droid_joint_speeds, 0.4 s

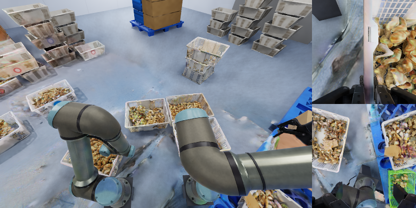R joints -1 -108 84 -56 -94 160, 111 -527 745, -6 19 -98, -94 -34 -1, 88. L joints 76 -61 149 -166 -90 3, 287 321 164, -20 7 -98, 28 96 1, 15. Camera -41 8 1238, 63 -1 -78, -3 -100 -1

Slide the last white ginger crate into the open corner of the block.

[0.00, 0.00, 0.00, 0.00, 0.00, 0.00, 0.00, 0.05, 0.04, -0.02, 0.01, 0.01, 0.05, 1.00]
